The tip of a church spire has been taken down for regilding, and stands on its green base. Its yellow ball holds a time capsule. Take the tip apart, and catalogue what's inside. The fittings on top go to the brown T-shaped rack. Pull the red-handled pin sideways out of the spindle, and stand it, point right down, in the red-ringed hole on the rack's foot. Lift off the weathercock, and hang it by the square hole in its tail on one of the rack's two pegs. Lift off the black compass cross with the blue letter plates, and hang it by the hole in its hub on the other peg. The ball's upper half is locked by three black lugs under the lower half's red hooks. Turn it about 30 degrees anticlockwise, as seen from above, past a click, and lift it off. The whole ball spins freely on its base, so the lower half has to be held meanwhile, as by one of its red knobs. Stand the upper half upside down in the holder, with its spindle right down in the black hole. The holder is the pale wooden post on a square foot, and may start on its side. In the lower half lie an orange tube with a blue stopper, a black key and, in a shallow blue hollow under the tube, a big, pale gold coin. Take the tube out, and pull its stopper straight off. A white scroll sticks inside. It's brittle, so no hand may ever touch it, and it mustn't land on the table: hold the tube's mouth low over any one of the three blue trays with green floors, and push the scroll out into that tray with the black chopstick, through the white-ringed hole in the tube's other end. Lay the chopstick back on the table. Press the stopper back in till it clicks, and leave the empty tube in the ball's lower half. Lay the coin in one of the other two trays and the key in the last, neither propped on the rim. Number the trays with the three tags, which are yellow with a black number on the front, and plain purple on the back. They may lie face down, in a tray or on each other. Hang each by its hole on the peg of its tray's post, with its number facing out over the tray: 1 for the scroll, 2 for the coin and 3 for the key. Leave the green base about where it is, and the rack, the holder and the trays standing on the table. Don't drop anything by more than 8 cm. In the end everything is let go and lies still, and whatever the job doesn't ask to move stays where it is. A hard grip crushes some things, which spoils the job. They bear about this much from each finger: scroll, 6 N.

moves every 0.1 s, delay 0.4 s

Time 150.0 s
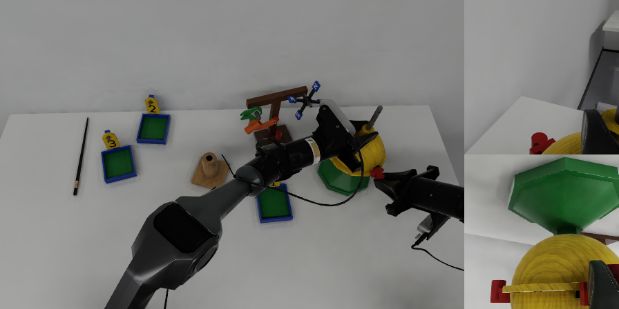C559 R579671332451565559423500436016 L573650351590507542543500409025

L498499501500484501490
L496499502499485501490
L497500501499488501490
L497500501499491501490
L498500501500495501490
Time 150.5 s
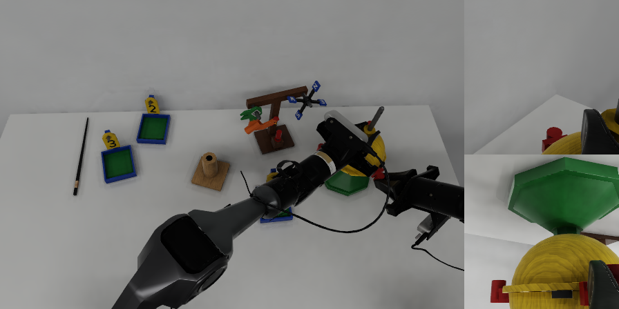C559 R579671332451565559423500436016 L573650352577507564564500423025

hold
hold
hold
hold
L499498500
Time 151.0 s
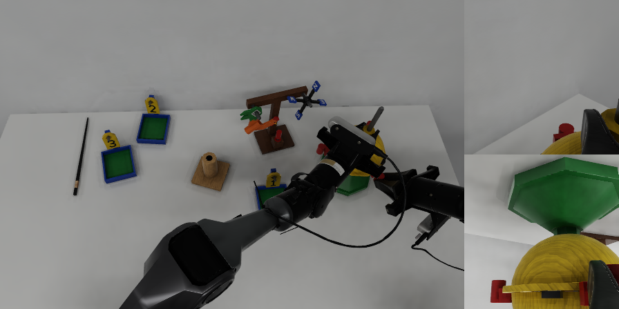C559 R579671332451565559423500436016 L572650352567508574574500433025

L499495500
L499493500
L499490500
L499488500
L499485500
L500483500
L500481500
L500479500
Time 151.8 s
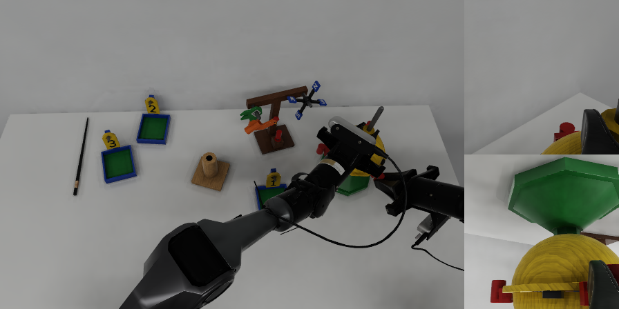C559 R579671332451565559423500436016 L572650352566509574574500433025

L500478500
L500478499502500498490
L500478499502500497490
L500478499503500497490
L500478499503500497490
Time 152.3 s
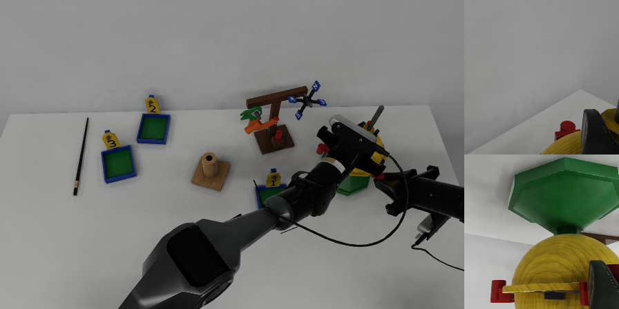C559 R579671332451565559423500436016 L572650352566511574575500433025

L500478499503500497490
L500478499503500497490
L500479499503500497490
L500500500500500500490
L500500500
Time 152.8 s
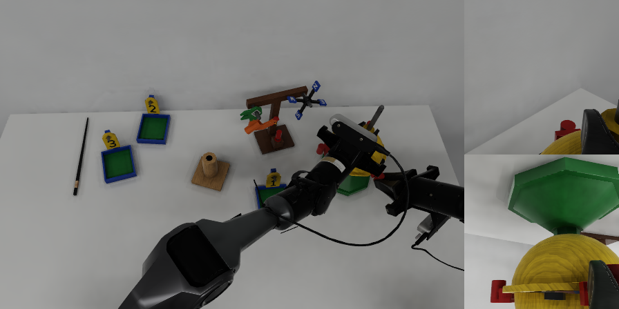C559 R579671332451565559423500436016 L572650352566512574575500433025

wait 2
L500501501501500499490
L499503501502500498490
L498504502502500497490
L498505503502500497490
L498506503
L498507503
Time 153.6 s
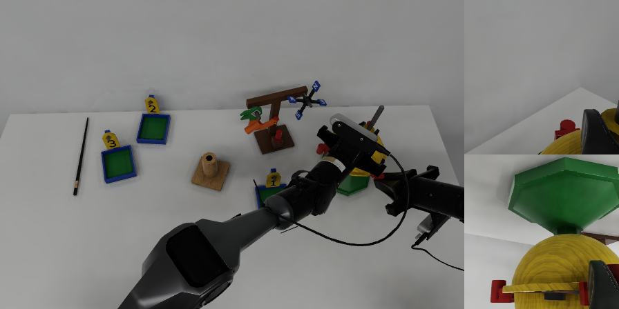C559 R579671332451565559423500436016 L572650352566513574574501433025

L498508503
L498509503
L498509503
L498508503
L498509503
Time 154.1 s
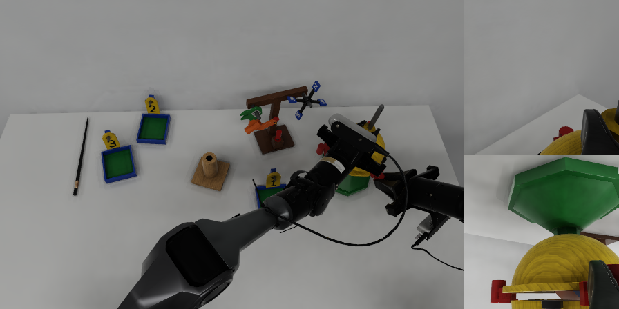C559 R579671332451565559423500436016 L572649352567509574574500433025

L499508502
L500505501
hold
hold
hold
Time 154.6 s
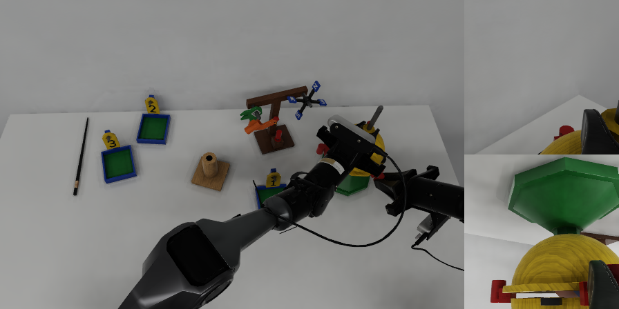C559 R579671332451565559423500436016 L572650352567509574574500433025

L500496500
L500490500
L498480497
L497470494
L487460486499500501490
L477454480499500501490
L466451471500501501490
L460451467500501501490
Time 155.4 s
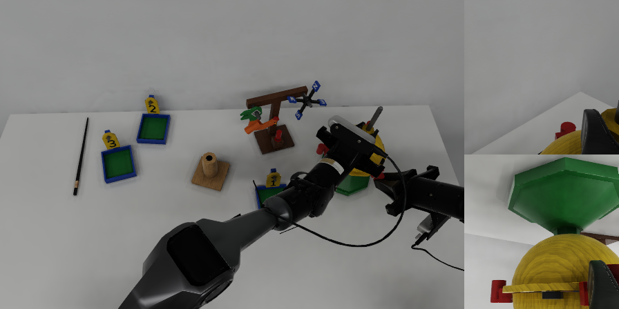C559 R579671332451565559423500436016 L572650352567510574574501433025

L467467470
L475481476
L488490484
L496494490
L500493493
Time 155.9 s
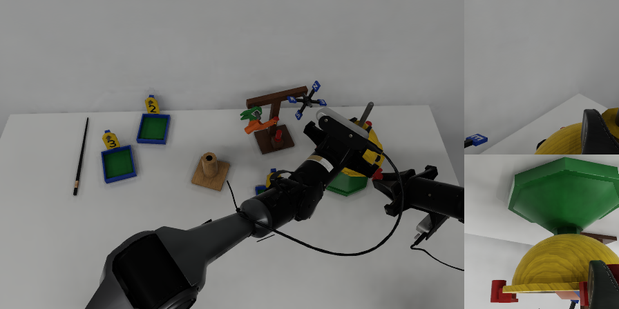C559 R579671332450565558424500435016 L560635343566513574574501433025

L501492494
L502491494
L502491494
L502493495
L501496498
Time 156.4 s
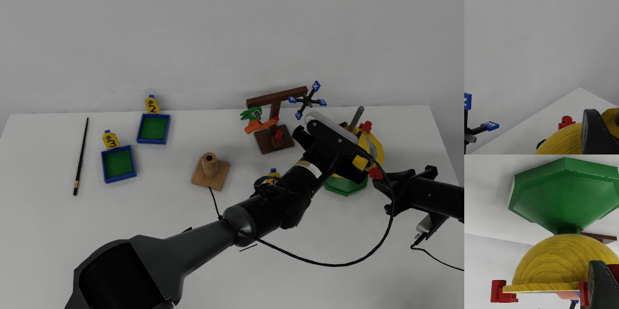C559 R579671332450565558424500435016 L555633339566516574574502433025

hold
hold
hold
R501500500500501500515
R500500500500501500515
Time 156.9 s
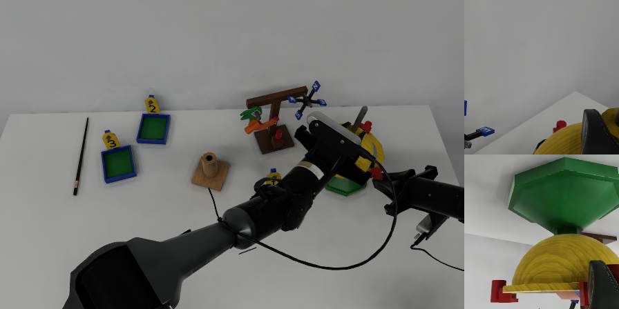C559 R579671332451565558424500435016 L556631337567514573574502432025

R500500500500500500511
R497500499
R497500499
R497499499
R499496496 L495498503497498497490
R502494493 L490495506494496493490
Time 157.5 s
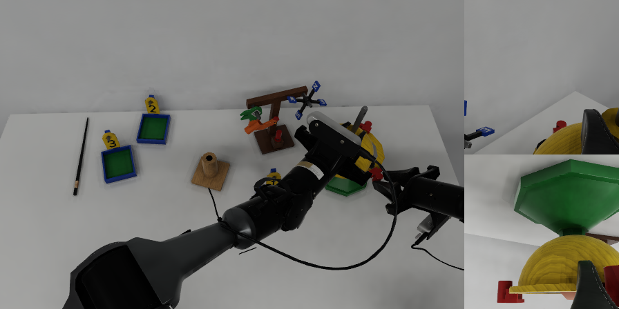C559 R580671332452565559423500437029 L556631337567514573574502432025

R506489487 L481492509488492485490
R508485483 L474490512483488479490
R506488483 L466489514480485473490
R503492485 L462489515478484470490
R495491492501495499500 L460490514478483468490
R489488498504492497500 L459491514479483467490
R478475505512485492500 L457494513479483467490
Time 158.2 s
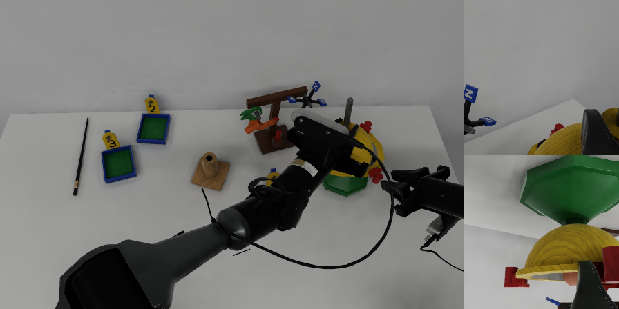C559 R583667330452564560422501437029 L551628339562512577578480440025

R469462510518478487500 L456496511480483467490
R459453513523472483500 L455498510481482466490
R453450514525469482500 L454500509482482466490
R447456516525467481500 L453502507483482466490
R443461518525466481500 L453504506483482466490
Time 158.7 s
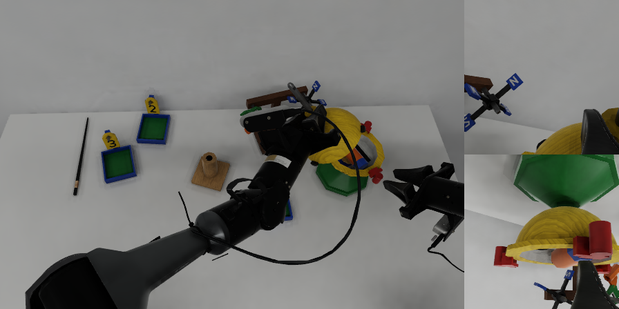C559 R580661329449562560428509431029 L535623343547510588567432472025

R438466517525466482500 L452506503484481466490
R435471516524467482500 L452508502485481466490
R431473511525468483500 L451510499487480466490
R429472508527469484500 L451512498487480466490
R431474502526471486500 L454513496489480468490
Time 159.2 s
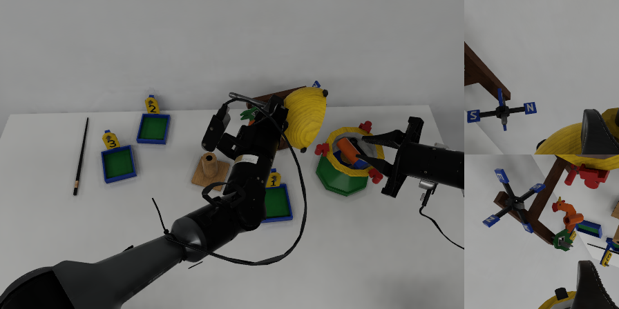C559 R559641336436553556469549418029 L516621345527512596528404504025

R434475499526473488500 L456514495490481470490
R449481497521479491500 L467513495492485477490
R463487497516485493500 L476512496494489483490
R480494500510492495500 L487509498497494492490
R492498502506497497500 L495507499498498497490
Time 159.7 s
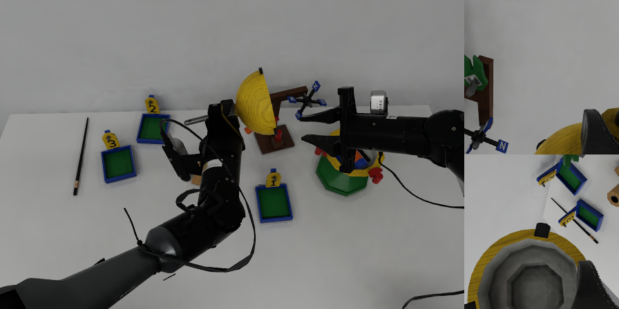C559 R528629338423548541515577438029 L496623343504518598475405519025

R498501503503499498500 L499505500
R500501503503500498500 L501505500
R500501503 L501505500
R500501503 L501505501
R500501503 L501504501
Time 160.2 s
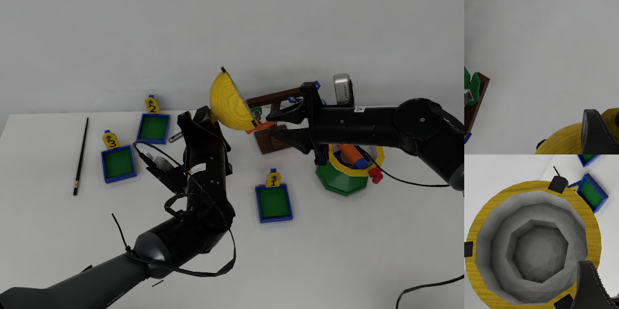C559 R516624335418546534529584454029 L488625341495523597454413518025

R500500502 L502503501
L503502500
L503501500
L502501500
hold
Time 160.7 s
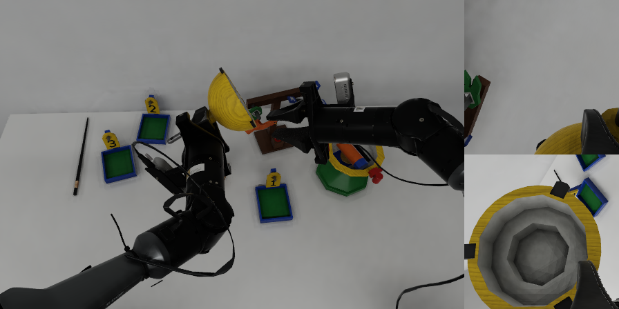C559 R516624336419547535529585456029 L487626341494523597454413518025

hold
hold
R497501501
R495502502
R491505504
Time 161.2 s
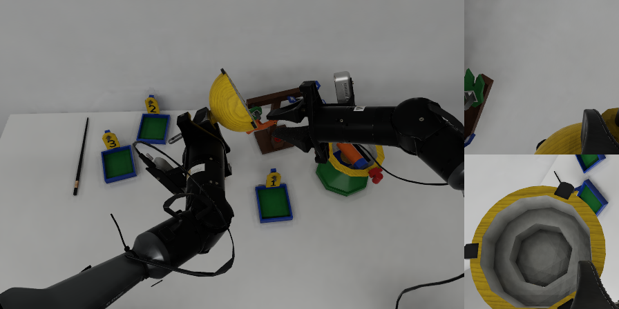C559 R516624336419547536530585456029 L488626341495524597454413519025

R488507505
R484508506
R482509507
R482508508500499500500
R484508507
R488505505
R491503504
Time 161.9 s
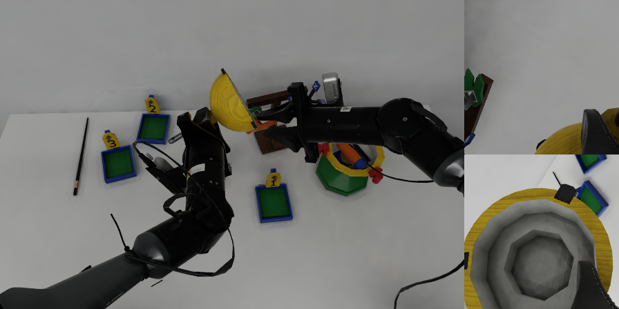C559 R512627338419548535531585456029 L488626341495524597454413519025

R494500502
R497499501
R499498500
R499498500
R499498500
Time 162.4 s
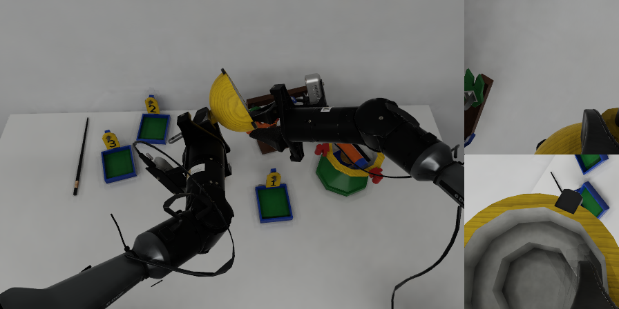C559 R506631340420548535533584457029 L488626341495524597454413519025

R499498500
hold
hold
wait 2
R500500500500500500470
R500500500500500500471
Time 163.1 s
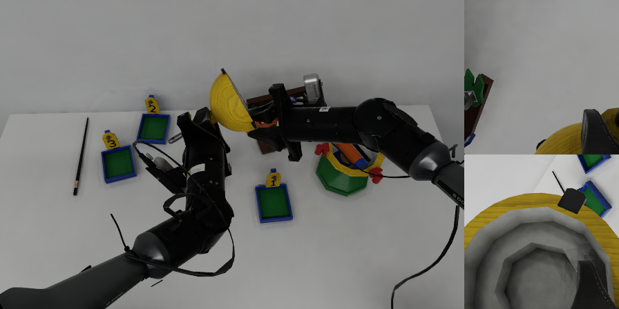C559 R506630340419548535532585457029 L488626341495524597454413519025

R500501500500500500485
R500499499501500500488
R500499499501500500488
R500499499500500500488
hold
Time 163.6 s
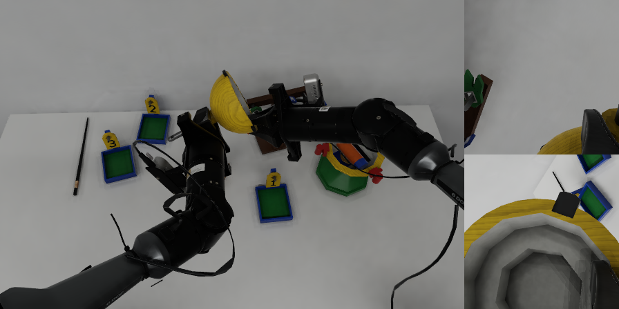C559 R505631341419548535531584456013 L488626341495523597455413519025

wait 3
L500500500500500500521
L500500500500500500521
L500500500500500500517
hold
R501498501
R501498501
R501499501
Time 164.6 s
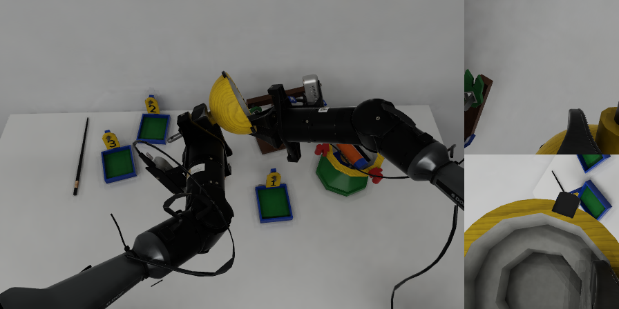C559 R505631340419548534531584456013 L488626341495523597455413519043

L501499494
L502498487
L502495476
L500494466
L498495469
L497497475
L497500485
L498501491
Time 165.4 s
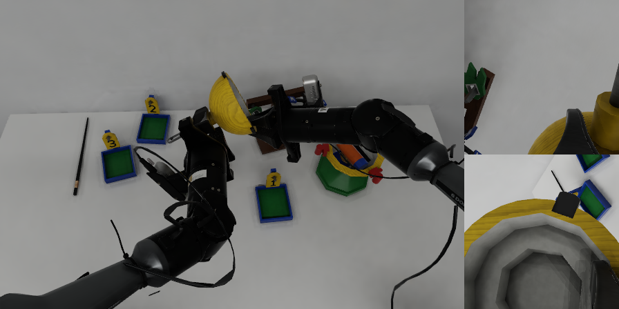C559 R505631340419548534531584456013 L489625339496523597454413519044

L498502495
L498501497
L498501497
L498502497
L499501498
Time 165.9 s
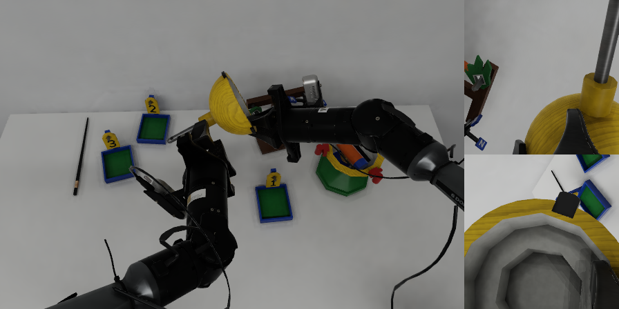C559 R505631340419548534531584456013 L489623330495523597454413518044

hold
hold
hold
hold
R496500499503496497490 L492501495
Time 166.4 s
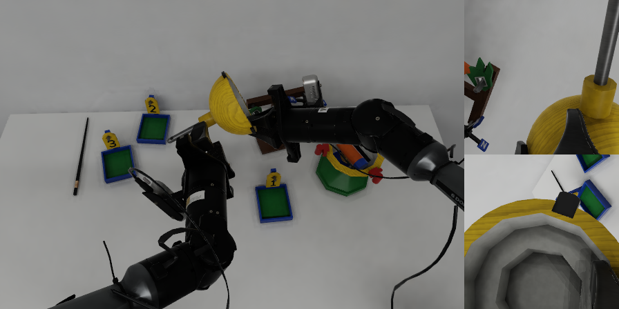C559 R505631340419548534531584456013 L489623329495523597455413518044

R491501498505493494490 L484501489
R484504497509486487490 L470503480
R477510495512481480490 L460505474
R476516497515478473490 L462506476
R479520499517478469490 L470506481500500499500
R486520507519481467490 L484504490
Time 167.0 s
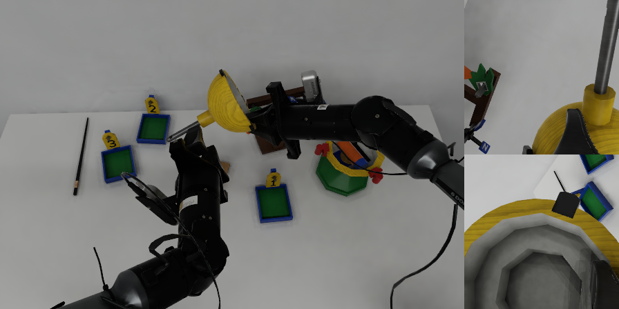C559 R505630341419548535533585459013 L487624328495523597455412519044

R492519513520484466490 L494502496
R499515521522489465490
R503511527523493464490
R508505530523498467490
R511501531523502470490
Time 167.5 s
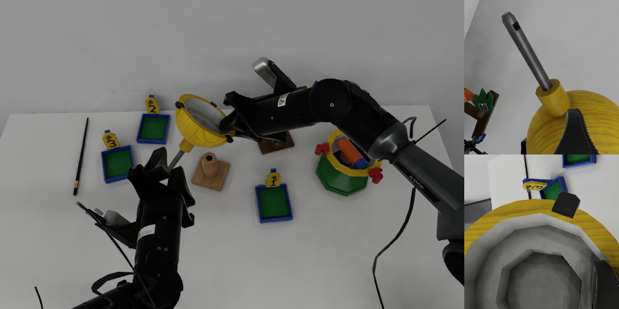C559 R495633340432569526571571498013 L473625318495523597455412519044

R511503525518504478490
R509506519513504484490
R506508512508503491490
R504508507504502495490
R502507505502501498490
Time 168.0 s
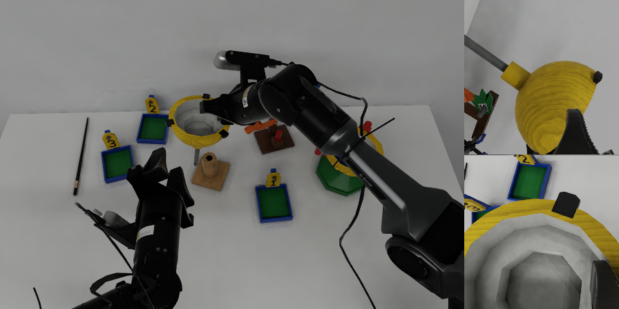C559 R495635350462580546592530524013 L473625318495523597455413518044

R500504504
R500503504
R500502504
R500502504
R501502503
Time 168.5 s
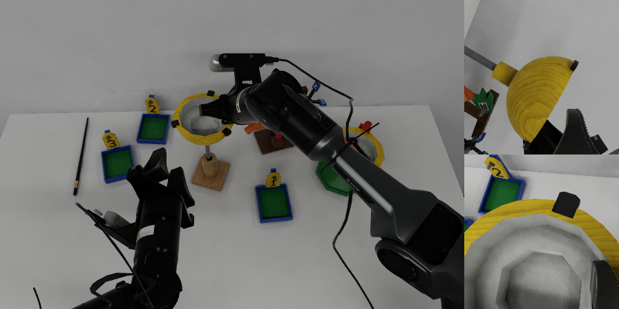C559 R496637353471580553595519524013 L473625318495523597455413519044

R501502502
hold
hold
hold
hold
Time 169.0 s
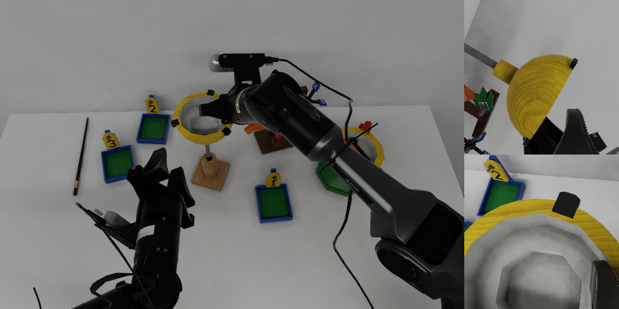C559 R496638353471579554595519524013 L473625318495523597455413519044

R500500500
R500502500
R500503500
R500503500
R501502500
R501502500
R501501500
R500500500
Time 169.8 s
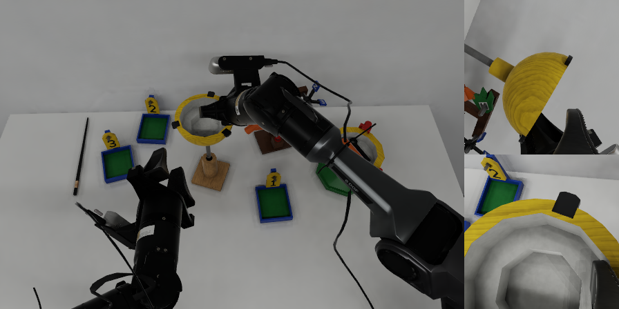C559 R496639354471579554595518524013 L473625318495523597455413519044

R500499500
R501500499
R501501500
R501502500
R501504500
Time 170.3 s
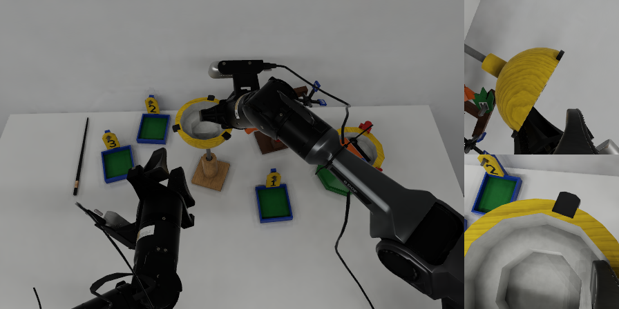C559 R496642354472580553595518524013 L473625318495523597455413519044

hold
R500502500
R500502500
R500503500
hold
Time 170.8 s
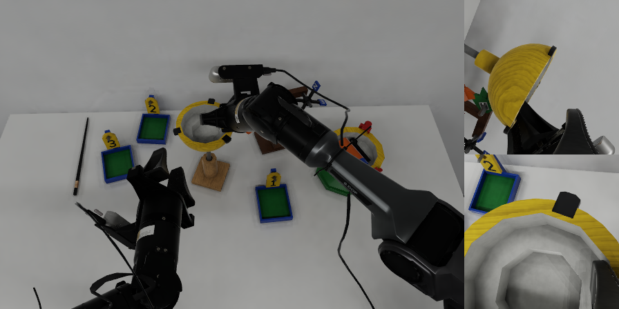C559 R496645353472580553595518524013 L473625318495523597455413519044

R501501500
R501502500
R501503500
R500502500
R500502500
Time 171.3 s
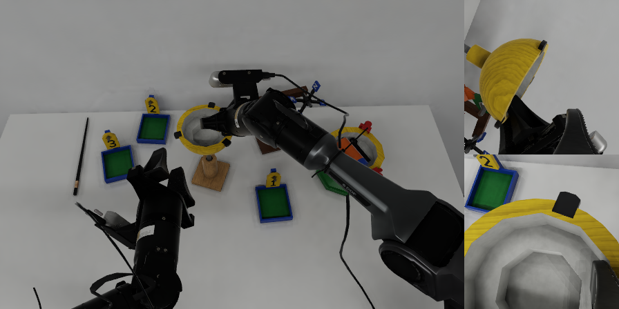C559 R496647353472580553595518524013 L473625318495523597455413519044

R500502501
R501504501
R501502500
R501503500
R501503501
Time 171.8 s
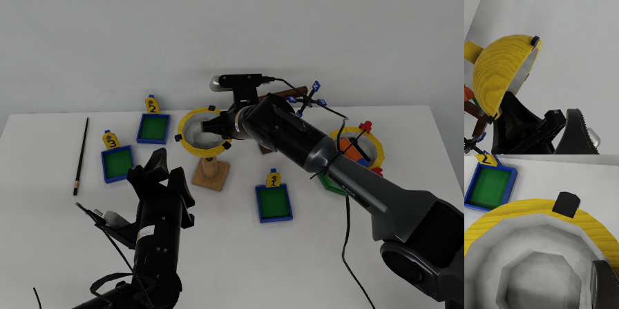C559 R496650353471580553595518524013 L473625318495523597455413519044

R501504501
R501502501
R501502501
R501503501
R501505501
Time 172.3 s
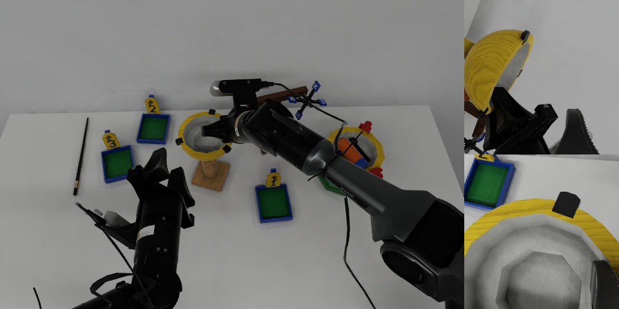C559 R496653353471580553595518524013 L473625318495523597455413519044

R501504501
R501504501
R501505501
R501506501
R501505501
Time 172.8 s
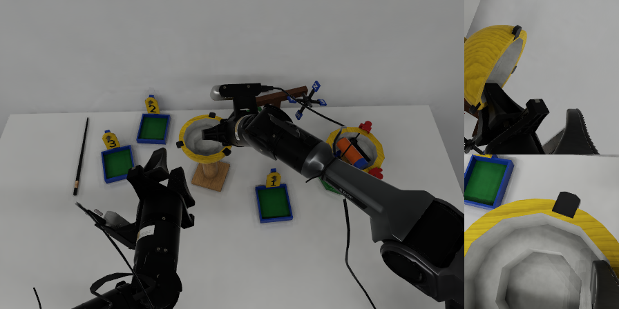C559 R496656353471579554595518524013 L473625318495523597455413519044

R501504501
R501502501
R501502501
R501502501
R501502501
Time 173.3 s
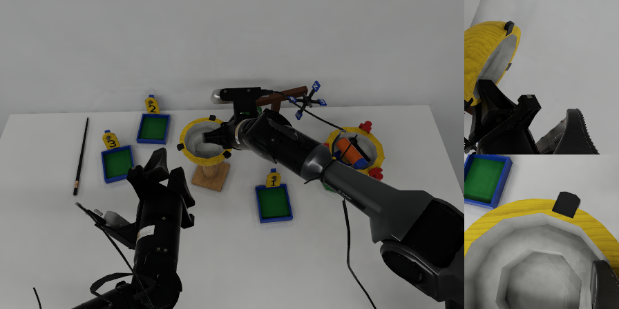C559 R496658353471579554595518524013 L473625318495523597455413519044

R501502501
R501502501
R501501501
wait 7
R501501500500500499526
R501501500500500499526
R501501500500500499519
R501502499
R501502499
R500501499
R500501498
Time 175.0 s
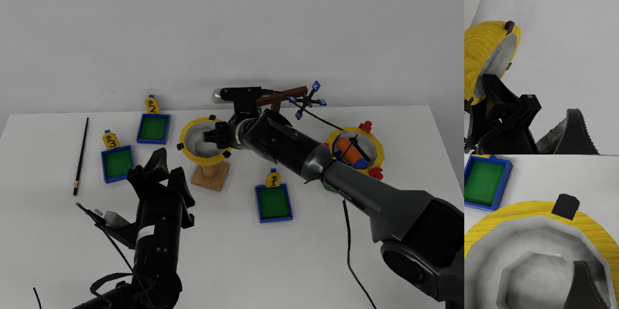C559 R496658354471578555595519524036 L473625318495523597455413519044

R501497495
R501493492
R509487489
R518482487499500498500
R535483490497499494500
R549487493496498490500
R566495496493497487500
R576500497491496486500
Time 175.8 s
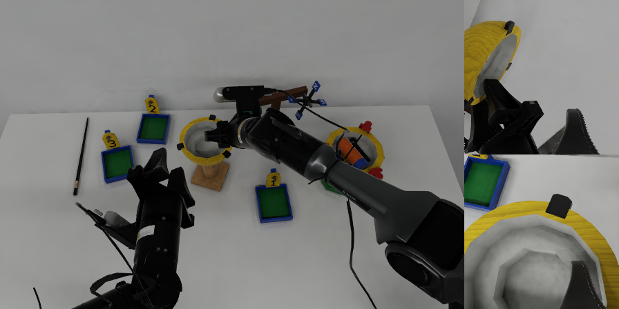C559 R498656353472579555595518523038 L473625318495523597455413519044

R579504494489494486500
R579506490488492486500
R576512489486489488500
R574518489485488489500
R569522489484486492500
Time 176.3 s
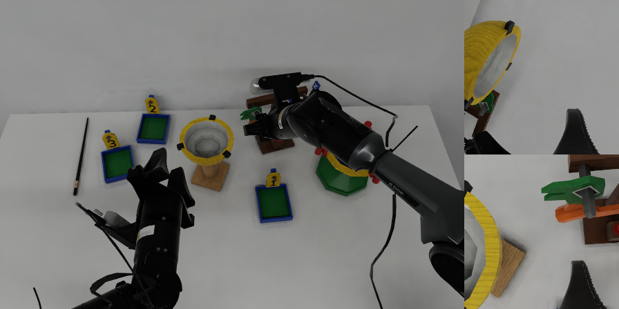C559 R522650353482585550596505526038 L473625318495523597455413519044

R564525488483485494500
R548519488486487497500
R533516489489490499500
R515512491492494501500
R503509493495496502500
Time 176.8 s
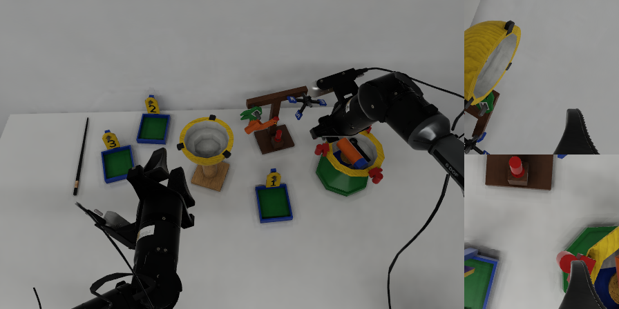C559 R555655352492594533592494539038 L473625318495523597455413519044

R498507494496498502500
R496506495497499501500
R497506495497499501500
R497506495497500501500
R497505496
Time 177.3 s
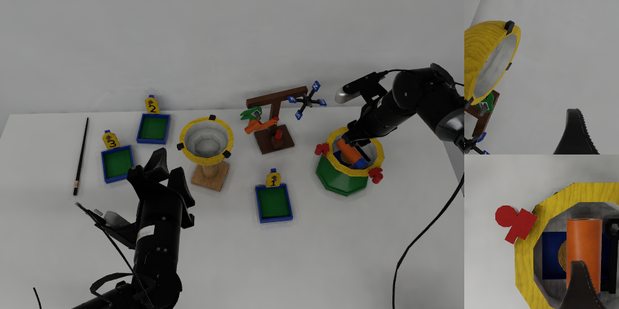C559 R567658351492597523587496548038 L473625318495523597455413519044

R498504497
R498502499
hold
hold
hold
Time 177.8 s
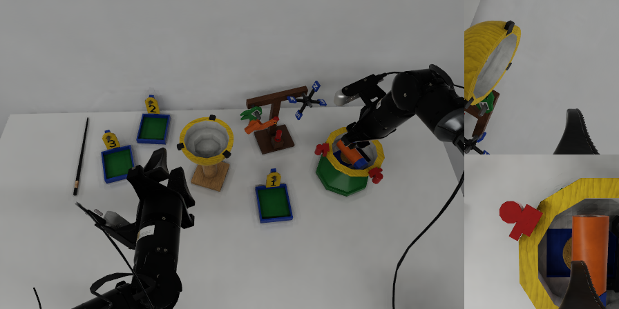C559 R567659350491597521587498549038 L473625318495523597455413519044

hold
R499504500499499500500
R498508501
R497517501497499500500
R497524501497499500500
R498525502497499500500
R498522503
R498514504
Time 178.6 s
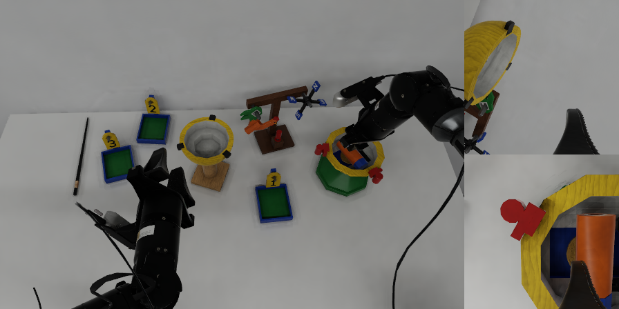C559 R566662350491598519587499549038 L473625318495523597455413519045

R498509505
R499504504
R499501504
R499500503
R499500503
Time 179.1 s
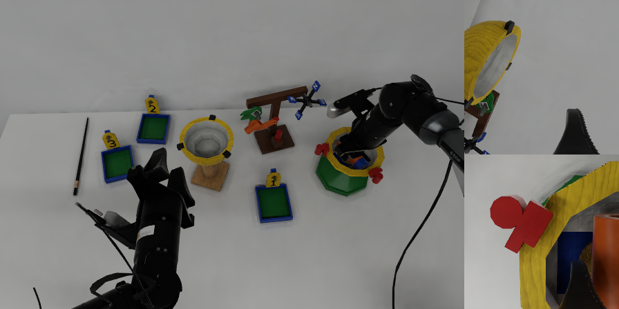C559 R566671349491599514587501549038 L473625318495523597455413519045

R499500503
R499500503
R499499502
hold
hold
hold
